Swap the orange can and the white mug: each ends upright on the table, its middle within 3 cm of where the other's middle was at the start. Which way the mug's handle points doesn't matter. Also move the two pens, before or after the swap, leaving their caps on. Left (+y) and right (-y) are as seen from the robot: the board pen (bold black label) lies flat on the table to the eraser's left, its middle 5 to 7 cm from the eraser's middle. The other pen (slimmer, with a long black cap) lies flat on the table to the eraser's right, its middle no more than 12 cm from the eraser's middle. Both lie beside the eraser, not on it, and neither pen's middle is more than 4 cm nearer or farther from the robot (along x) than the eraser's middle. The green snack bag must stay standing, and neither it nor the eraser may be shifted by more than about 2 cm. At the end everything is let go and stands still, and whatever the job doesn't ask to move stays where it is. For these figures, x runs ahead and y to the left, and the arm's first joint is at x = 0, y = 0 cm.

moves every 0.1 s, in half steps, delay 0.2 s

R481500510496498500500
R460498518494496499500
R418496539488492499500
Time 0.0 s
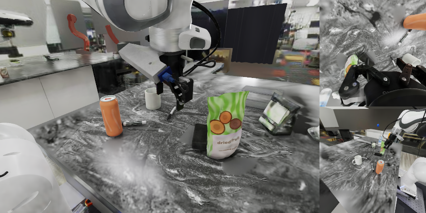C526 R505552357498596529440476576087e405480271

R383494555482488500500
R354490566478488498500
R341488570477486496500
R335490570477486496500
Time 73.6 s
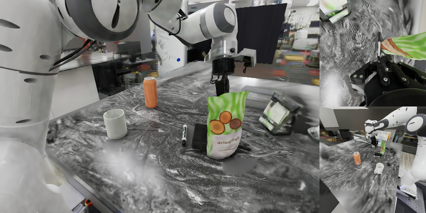C526 R553568376495589455450459424019e469489329

hold
hold
hold
hold
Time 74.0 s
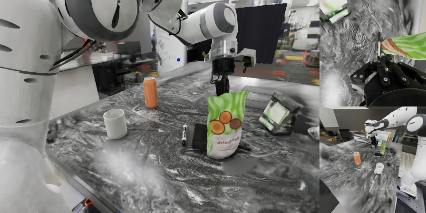C526 R553568376495589455450459424019e469489329

done
